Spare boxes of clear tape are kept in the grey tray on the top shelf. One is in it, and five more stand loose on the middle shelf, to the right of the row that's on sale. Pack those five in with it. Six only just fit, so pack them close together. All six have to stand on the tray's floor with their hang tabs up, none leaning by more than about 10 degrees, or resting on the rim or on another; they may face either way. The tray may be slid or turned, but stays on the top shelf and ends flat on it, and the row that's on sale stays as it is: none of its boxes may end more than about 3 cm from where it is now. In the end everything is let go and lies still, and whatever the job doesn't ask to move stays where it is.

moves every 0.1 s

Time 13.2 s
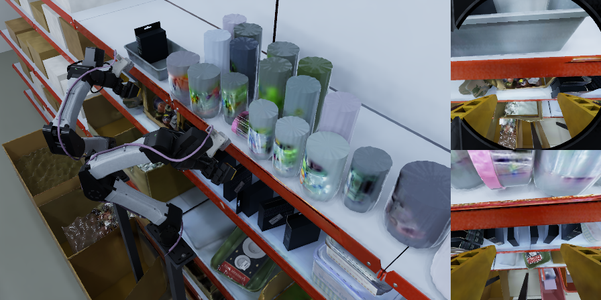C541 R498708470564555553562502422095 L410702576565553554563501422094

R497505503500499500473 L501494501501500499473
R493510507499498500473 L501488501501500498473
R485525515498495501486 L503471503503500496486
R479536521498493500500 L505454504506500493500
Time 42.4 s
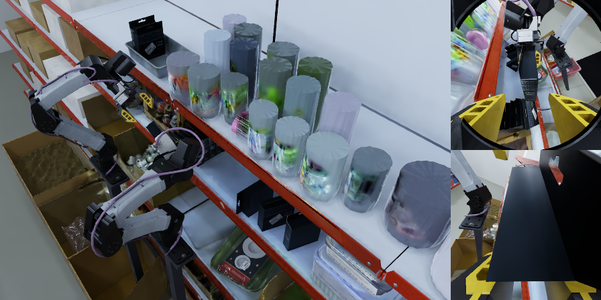C541 R451724505465529589576453545031 L428700522568549445427552456067

R497495499 L497512499498500508500
R498498499 L497511499498500507500
R498498500 L498508499499500505500
R499499500 L498504499
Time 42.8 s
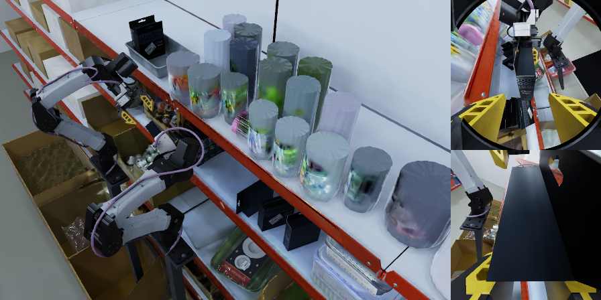C541 R451723505464528589576453545031 L427702522565552444424547455067

L499502500
hold
hold
hold
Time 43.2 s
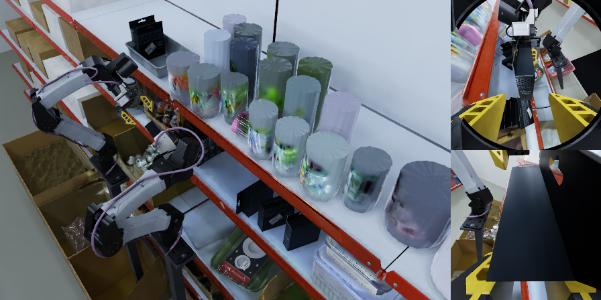C541 R451723505464528589576453546031 L427702522564552444424547455067

L504503498
L508506495
L515509491500501500500
L520508489
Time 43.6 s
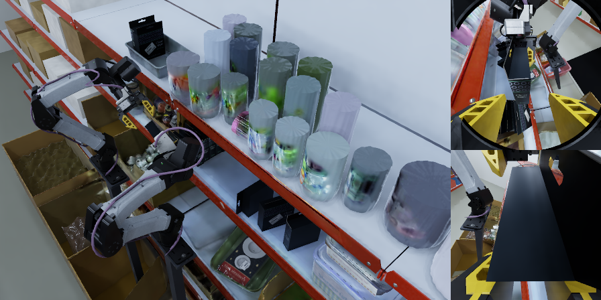C541 R451723505464528589576453546031 L428706519560554441420544459067

L524506489500497497500
L525503490499495495500
L524499494499494495500
L521497496499494495500
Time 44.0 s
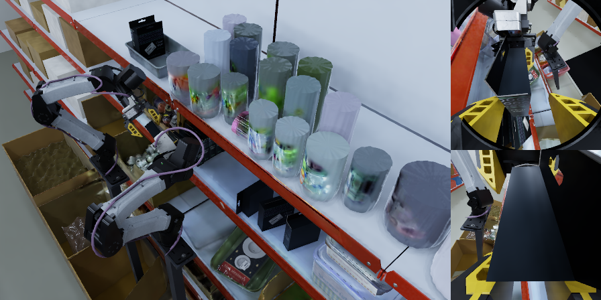C541 R451723505464528589576453546031 L433711514559555441419543459067

L517493499499495495500
L512493501499496495500
L509493502499496496460
L506493502499497496460
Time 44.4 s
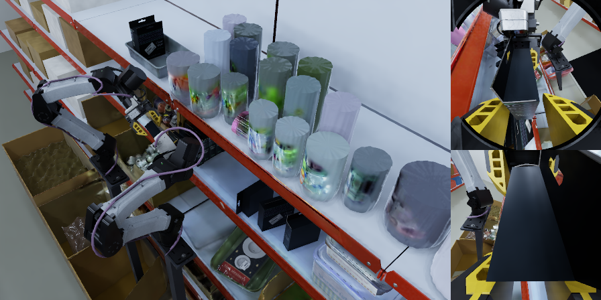C541 R450723505463528589576454546031 L436710514562554443421545457040

L505494501499498497460
L502496499499499499467
L502497499499499499470
L502496500499499498470
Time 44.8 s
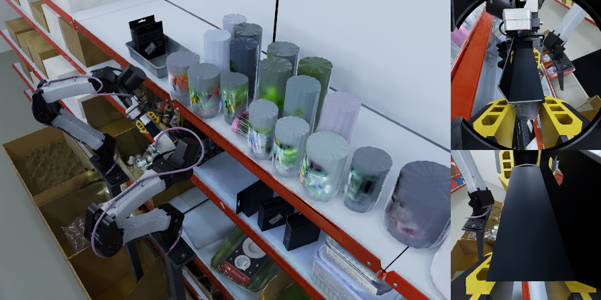C541 R450723505463528589576454546031 L436710514563553443422546457030

L502496499499499498470
L502496499
L502497499
L502497500
L502497499
L502497499
L502497499
L502497499
L502497499
L502497499
L502497499
L502497499
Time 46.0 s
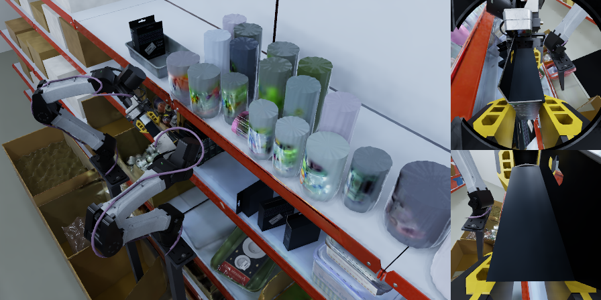C541 R450723505463527589576453546031 L437710515563553444423546457030

L502498499
L502497499
R501501500500500499538 L502497499
R501501500500500499538 L501497499
R500501500500500500531 L501497499
R499506499 L502494500
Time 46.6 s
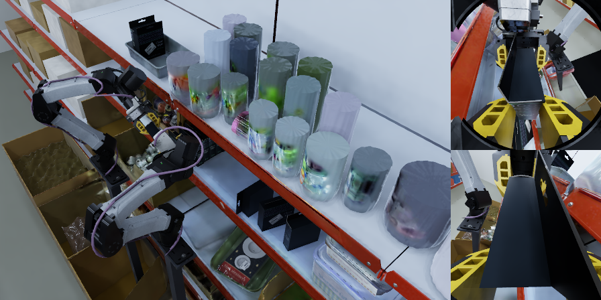C541 R451720506464525590574450544067 L437711514562554443422543455030

R498509498496500503500 L502493500500501497490
R498511498496500503500 L502492500500501496490
R498511498495500503500 L502492500500501496490
R500511493495500503500 L498483503500501493490
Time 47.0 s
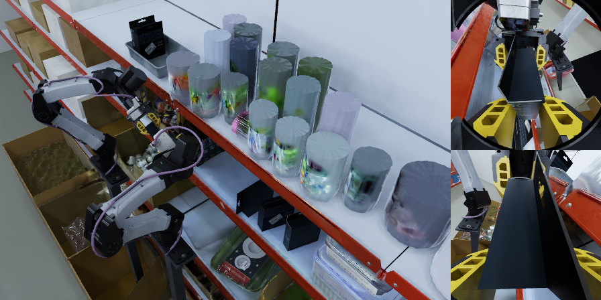C541 R451720506464525590574449544067 L437711514562554443422543455030

R502511488494500503500 L495475506500502491490
R502511483493499503500 L493463505500503488490
R499513480492496504500 L492452502500504485490
R495514479493495507500 L491435494499503483490
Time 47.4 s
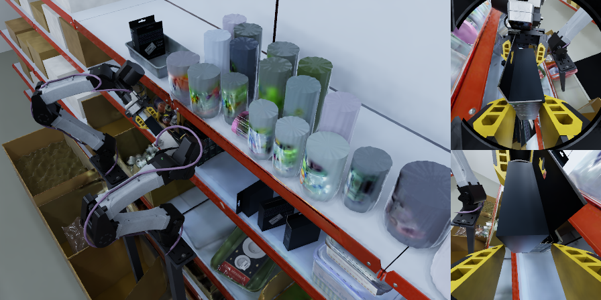C541 R456719503470528591574446541067 L436705517566551445425547453030

R492514479494494509500 L490425490498500483490
R497514479494500512500 L487410488494496483490
R504513480495507514500 L486403489490492483490
R517519479494518518500 L488399497485488483490
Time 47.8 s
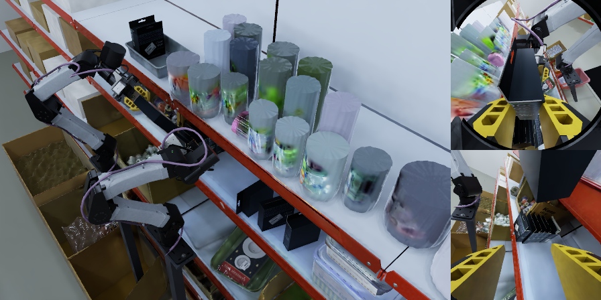C541 R463722498478533592579451536067 L431679512574535443434556449030

R524524479493526521500 L490399504481484483490
R530529477492532524500 L497400513476481483490
R533537476492535527500 L502398518473480481490
R536544473492538530500 L507397530471477478490
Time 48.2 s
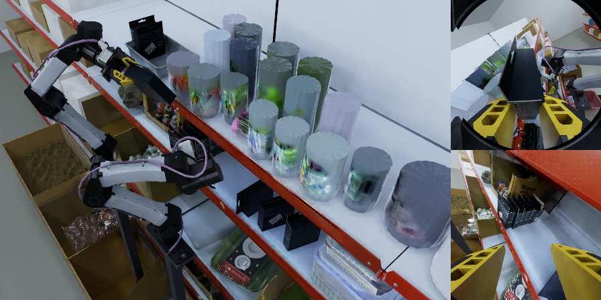C541 R477727490509537593593463506067 L430652514585514450450550429030

R540546472493540529500 L509396538471476476490
R543544470496542528500 L507406554474471476490
R546542469499544526500 L503415567478466476490
R548538467501545524500 L493433577484462479490
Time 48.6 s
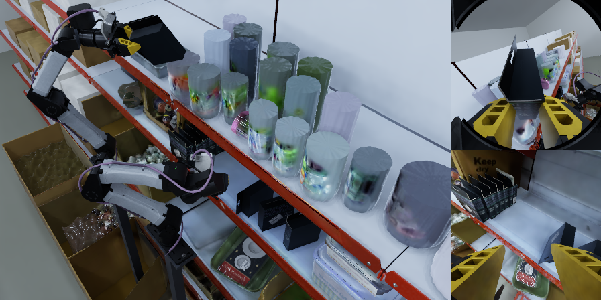C541 R492737481539545581592480467067 L435631531598492480484534407030

R550536467503546522500 L484445577489462482490
R545531469504541519500 L474457575493462486490
R539528472505537517500 L468466568497464489490
R528523479504528514500 L465477564498467493490
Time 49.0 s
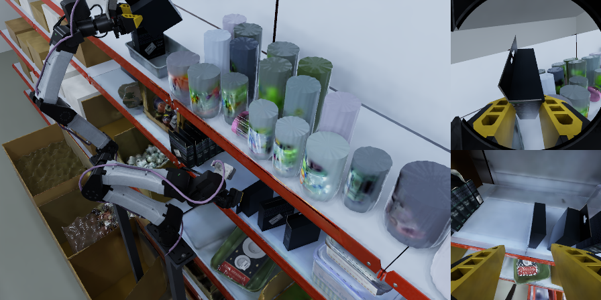C541 R506741472562548562574492433067 L430623560594485530533521408030

R518522485504521512500 L465486562498468497490
R506521492502512509500 L470498561495474502490
R499522495501507508500 L475509561491478506490
R495522498501503508500 L483524558487486509490
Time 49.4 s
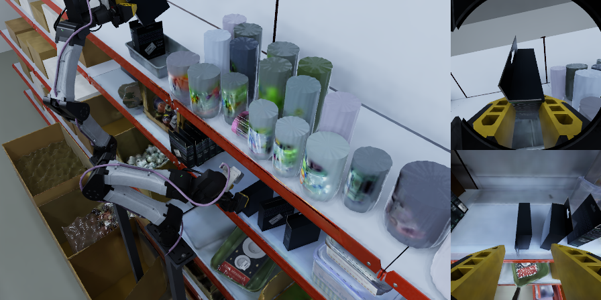C541 R511741469569548555564496423067 L420625583580493560560513421030

R493522500500501508500 L489534556484490511490
R492522501500500508500 L497544545482496513490
R491522501500500508500 L502548536481499514490
R491522502500499508500 L502540518486501512490
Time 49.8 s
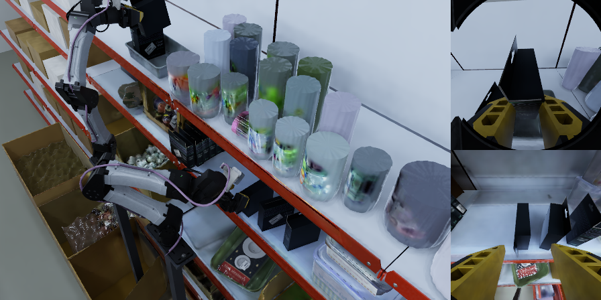C541 R512741469569548554563496422067 L421643603575521563564498423030

R491522502500499508500 L500531507490502510490
R491522502500499508500 L498513498497501506490
R491522502500499508500 L497500496503501504490
R491522502500499508500 L497491497506501502490
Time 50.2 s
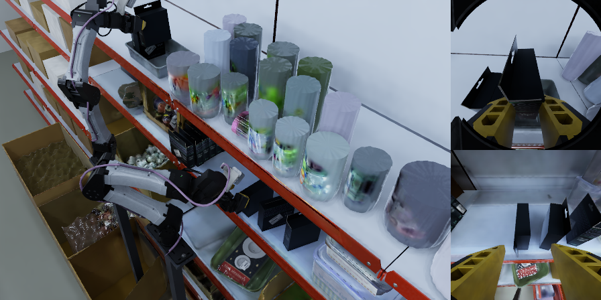C541 R512741468569548554563496422067 L421651604574533559564493423030

R491522502500499508500 L496488498508500502490
R491523502500499508500 L497487498508500501490
R491520502500499507500 L498486498509500501490
R493514501500499506500 L497486499509500501490
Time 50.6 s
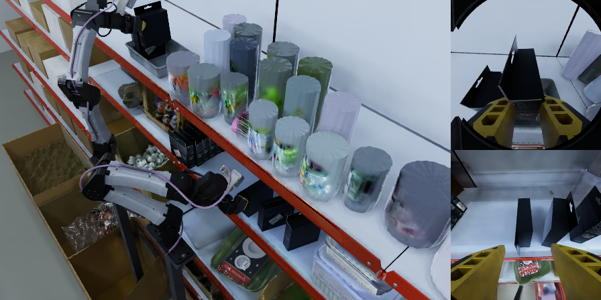C541 R511745469568550554563498423067 L421652604574533558564492423030

R495510501500499504500 L496486499509500501490
R495509501500499504500 L497486499509500501490
R495509501500499504500 L497486499509500501490
R495509501500499504500 L497486499509500501490
R495509501500499504500 L497486499509500501490
R495508501499499504500 L497486499509500501490
R494508501499499504500 L497486499509500501490
R495508501500499504500 L497486499509500501490
R495508500500499504500 L497486499509500501490
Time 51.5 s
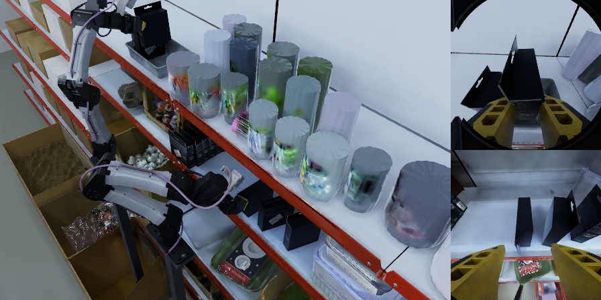C541 R511745469567551554563499423067 L421652604574533558564493423031

R495508500500500503500 L497486499508500500490
R495507501500499503500 L498487499507500500490
R495507501500499503500 L499490500505500500490
R495507500500500503500 L499492500504500500490
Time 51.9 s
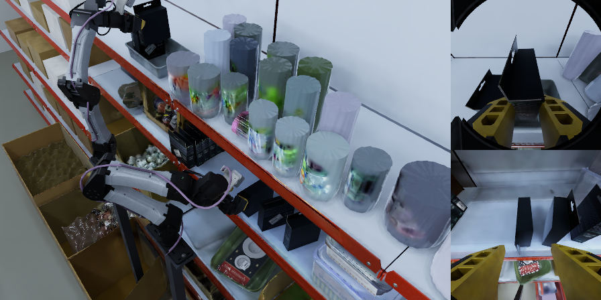C541 R510745469567551554563499423067 L421649603574531559563497422031

R495507500500500503500 L499495501503500500490
R495507500500500503500 L499497502
R495508500500499504500 L499498502
R495508500500499504500 L499498502
